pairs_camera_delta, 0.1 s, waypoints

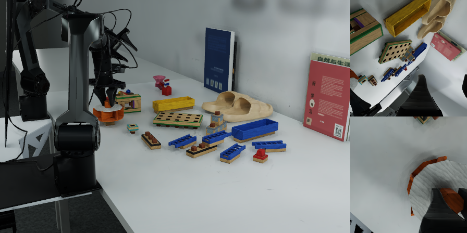R -228 -49 1368, 7 85 52, 95 11 -30, 25. L -172 -237 1515, 78 60 -18, 62 -78 12, 49. Camera 451, 1 -95 -30

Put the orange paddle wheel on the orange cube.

R: position x=+0 y=+0 z=+0 rotation rx=+0.4 ry=+0.1 rz=-0.1 grip=+7 | L: position x=+10 y=+6 z=-3 rotation rx=+3.9 ry=+3.4 rz=+0.9 grip=+41
